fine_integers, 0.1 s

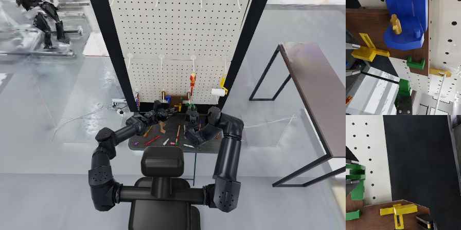R 604 -159 334, 95 -7 -31, 11 99 10, 21. L 622 -38 260, 51 -82 -25, -81 -56 17, 31. Camera -149 -43 1369, 55 1 -83, 3 -100 1
60443,-15874,33435,1761,18784,217,2066,62213,-3801,26042,18730,-8293,13170,3106

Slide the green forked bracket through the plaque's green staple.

61277,-15635,34375,1023,18556,52,0,62228,-3780,26044,18718,-8309,13168,2996
